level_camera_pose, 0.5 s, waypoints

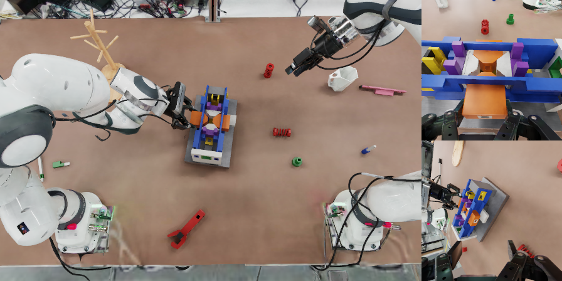R 291 766 539, -64 72 -26, 62 69 37, 70. L -71 935 432, 70 71 -10, -12 -1 -99, 61. Camera 1039, 0 94 34, 100 0 0
R573692385436572474562569537070 L482734358570571490488499401061

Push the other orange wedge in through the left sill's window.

L484734358570570490486500401021
